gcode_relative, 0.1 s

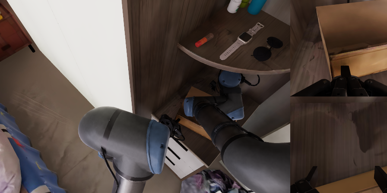R 557 -397 78, 25 -25 -94, -71 -71 0, 87. L 421 -167 60, 60 -60 -52, -70 -71 0, 0. Camera 61 7 996, 47 -1 -88, 1 -100 2

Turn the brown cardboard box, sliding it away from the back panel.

T1 G91 G1 X-6.5 Y6.5 Z1.0 A0.0 B0.0 C0.0 S87.6
T2 G91 G1 X-13.6 Y16.1 Z0.6 A2.8 B4.0 C0.1 S0.0
